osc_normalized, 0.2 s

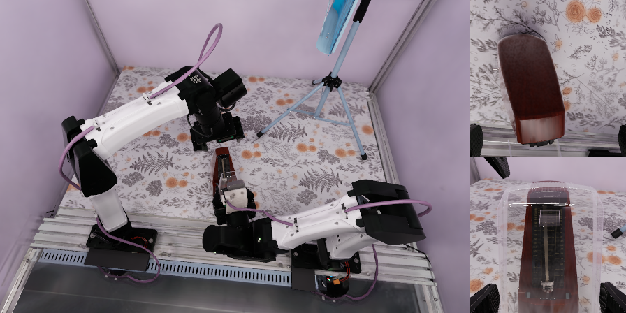R 129 -7 166, 94 28 -21, 29 -96 3, 60. L 238 27 226, 15 -19 -97, 26 -94 22, 87. Camera -182 -34 840, 53 3 -85, 9 -100 2

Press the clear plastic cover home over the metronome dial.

[0.000, 0.002, 0.001, 0.000, 0.000, 0.000, 0.58, 0.001, 0.000, -0.017, 0.014, 0.011, -0.001, -0.88]
